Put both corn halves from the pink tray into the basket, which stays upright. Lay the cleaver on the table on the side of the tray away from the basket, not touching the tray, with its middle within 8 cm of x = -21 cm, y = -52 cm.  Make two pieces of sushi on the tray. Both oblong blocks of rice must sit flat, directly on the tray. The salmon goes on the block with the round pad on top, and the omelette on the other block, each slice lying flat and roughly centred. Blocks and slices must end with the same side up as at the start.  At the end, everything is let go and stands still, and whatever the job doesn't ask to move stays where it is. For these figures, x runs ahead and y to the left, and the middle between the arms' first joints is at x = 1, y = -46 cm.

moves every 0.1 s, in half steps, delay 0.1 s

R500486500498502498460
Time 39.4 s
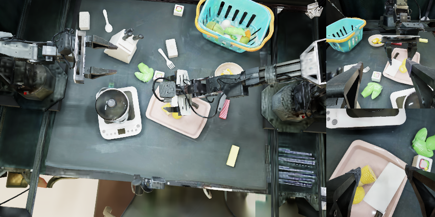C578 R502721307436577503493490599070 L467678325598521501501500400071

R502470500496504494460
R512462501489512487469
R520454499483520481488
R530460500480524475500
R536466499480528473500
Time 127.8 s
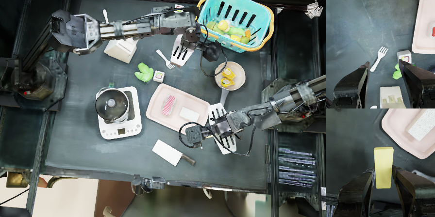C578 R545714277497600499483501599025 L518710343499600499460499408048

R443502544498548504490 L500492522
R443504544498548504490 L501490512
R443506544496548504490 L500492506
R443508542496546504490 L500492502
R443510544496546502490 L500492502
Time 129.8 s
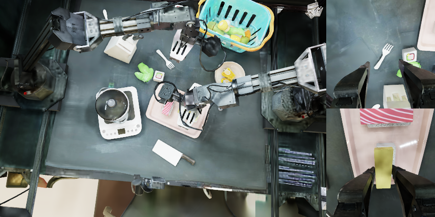C578 R525724293493600498541505591025 L517710345499600499460499408048

R501506508 L502490502
R501504508 L502492500
R498504506 L502490502
R498504506 L500492502
R498504506 L500492500
R498504506 L500492502
R500504506 L502490500
R500502506 L500492502
R500502506 L502490502
R500502504 L502492500
R500502504 L500492502
L502490502
R500502504 L500492500
L502492500
L500492500
L502492500
R506514502500500498490 L502492500
R508526501500500494490 L502492500
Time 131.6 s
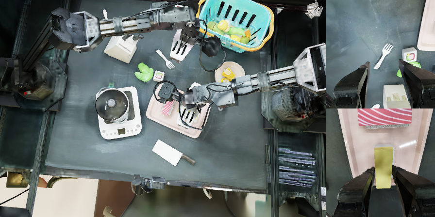C578 R525725293494600498541504591025 L517710345499600499460499408048

R510528503501502492490 L502492500
R508526501501502492490 L502490500
R506520500500502494490 L500492502
R506516500 L502492500
R504512500500502496490 L502490502
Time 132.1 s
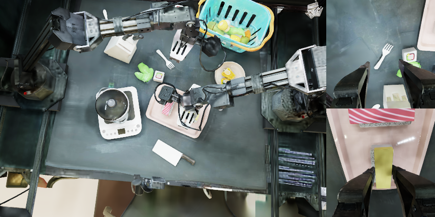C578 R526730294499600499541502591025 L517710345499600499460499408048

R506510500 L500492502
R504506500500502498518 L502492500
R502504498500502498518 L502492502
R502504498500502498516 L500492502
R502504494 L500492502
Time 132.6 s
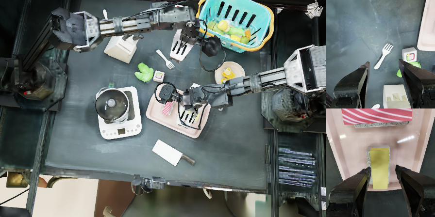C578 R527731295500600499542501591041 L517710345499600499460499408048

R500504494 L502490500
R500504494 L502492500
R502504494 L502490500
R502480494 L500492502
R500456494 L500492500
R501414492 L502492502
R495374492498502506500 L502492500
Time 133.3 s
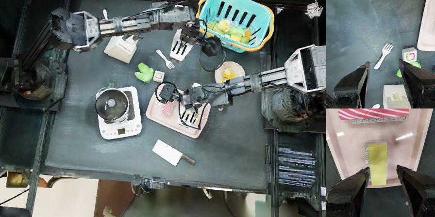C578 R529727295503600499542499591043 L517710345499600499460499408048

R508376493499502508500 L502492500
R520392495498502506500 L502492500
R522430494 L500492502
R518460495 L502492500
R514480495 L500494502
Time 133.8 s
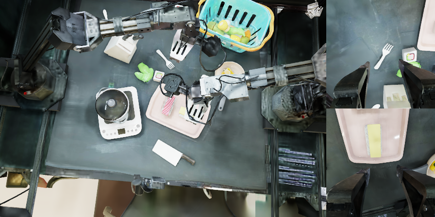C578 R532709295501600499542500591043 L517710345499600499460499408048

R514488495 L500492500
R512490495 L502492500
R514490497 L502492500
R510490495 L500492502
R508490495 L500492500
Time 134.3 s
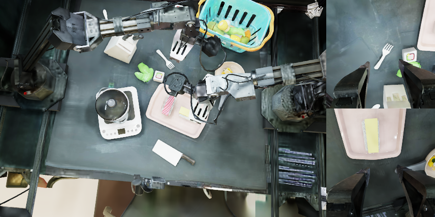C578 R535709295501600499542500591043 L517710345499600499460499408048

R508490495 L502492500
R506492496 L500492500
R504494496 L500494502
R502492496 L502492500
R502490496 L500492502
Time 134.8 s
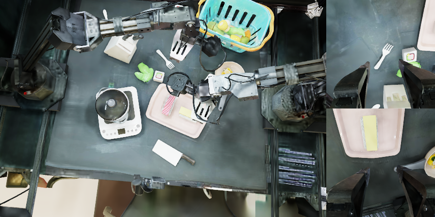C578 R536709295501600499542500591043 L517710345499600499460499408048

R500492496 L500492500
R500494494 L500492500
R500492496 L500492500
R502494496 L500492502
R500494496 L502492500
R500492494 L502492500
R500492496 L502492500
R500492496 L502492500
R500492494 L500492500
R500492496 L500492500
R500492494 L500492500
R500494494 L500492502
R500494496 L500492500
R500496496 L502492500
R500496496 L502494500
R500496496 L502494500
R500496496 L500492502
R500496496 L502492500
R500496496 L502492500
R500496496 L500492502
R500496496 L502492500
R500496496 L500494502
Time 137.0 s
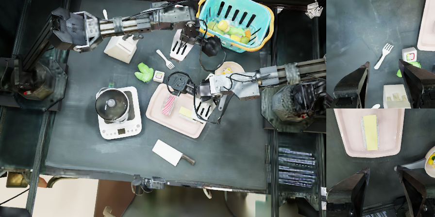C578 R536708295500600499543501590043 L517710345499600499460499408048

R500498496 L502494500
R500498496 L500492502
R500498496 L502492500
L500494502
R500498496 L500492502
R500498496 L500492502
L500494502
L502492500
L502492502
L502494500
L500492502
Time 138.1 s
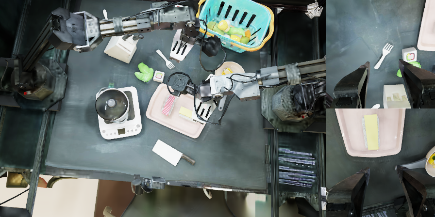C578 R537708295500600499543501590043 L517710345499600499460499408048

L502492500
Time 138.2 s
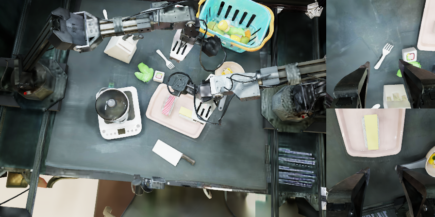C578 R537708295500600499543501590043 L517710345499600499460499408048

done
